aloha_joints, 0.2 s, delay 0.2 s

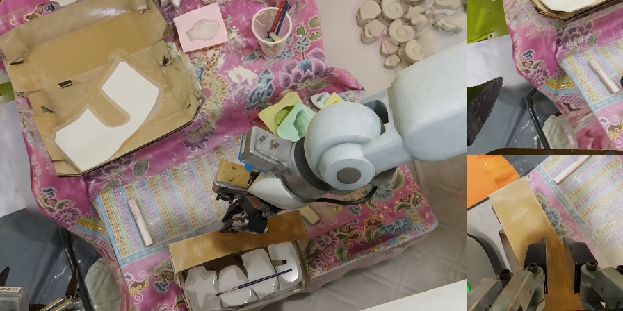R joints 51 57 -101 126 117 -24 12, 298 42 181, 3 49 -87, 88 -43 -22, 17. L joints 120 -71 -72 -136 -25 30 32, 309 326 185, 79 -22 -57, -28 -96 -1, 101. Camera 104 84 1004, 34 -10 -93, -27 -96 0
[2.092, -1.242, -1.253, -2.381, -0.439, 0.526, 0.560, 1.00, 0.886, 0.991, -1.766, 2.199, 2.045, -0.424, 0.203, 0.16]

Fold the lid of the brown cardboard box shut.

[2.092, -1.242, -1.253, -2.381, -0.439, 0.526, 0.560, 1.00, 0.869, 1.183, -1.810, 2.045, 2.242, -0.446, 0.248, 0.18]
